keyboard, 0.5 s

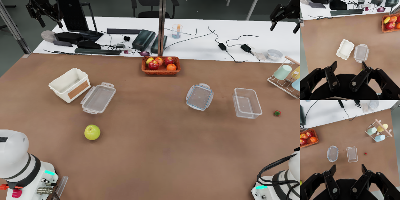R 594 369 703, 1 100 2, 96 -1 -27, 88. L -484 389 792, 2 100 2, 99 -2 -12, 88. Camera 857, 0 77 64, 100 0 0

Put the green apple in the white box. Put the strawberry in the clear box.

R> d24 f45 s13 e4 x32 L> d17 f38 s39 k1 e2
